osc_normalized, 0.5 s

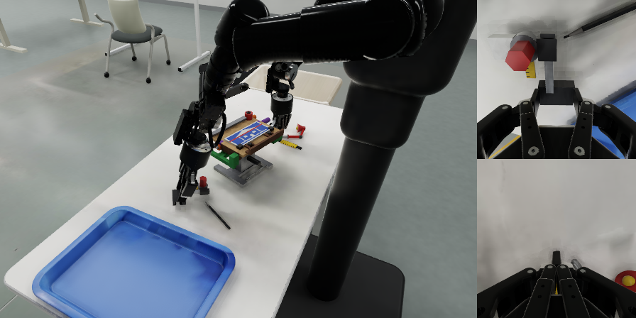R 318 -140 12, -1 0 -100, -8 -100 0, 0. L 412 300 43, 26 24 -94, -68 73 0, 50. Camera -76 807 677, 41 -69 -60, -86 -52 1

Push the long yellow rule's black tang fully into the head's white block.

[-0.037, 0.009, 0.081, 0.009, 0.124, 0.008, 0.68, -0.002, -0.001, -0.002, 0.000, 0.000, 0.000, 0.84]
